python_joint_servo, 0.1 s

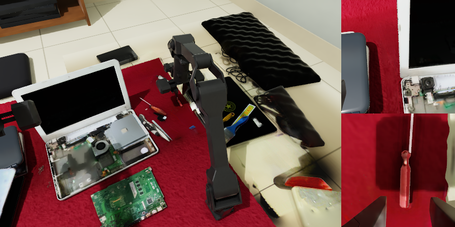R joints -12 132 114 -71 -1 -9, 443 -326 60, 3 0 -100, -6 -100 0, 27. L joints -1 71 74 -44 0 1, 354 219 284, 76 -2 -65, -4 -100 -1, 86. Camera -127 -5 707, 58 -28 -77, -44 -90 0
right.servo_j([-0.212, 2.296, 1.997, -1.237, -0.009, -0.155])
right.gripper.move(0.027)
left.servo_j([-0.025, 1.232, 1.290, -0.774, 0.002, 0.013])
left.gripper.move(0.086)

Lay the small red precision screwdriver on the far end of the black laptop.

right.servo_j([-0.214, 2.294, 1.938, -1.179, -0.010, -0.162])
right.gripper.move(0.029)
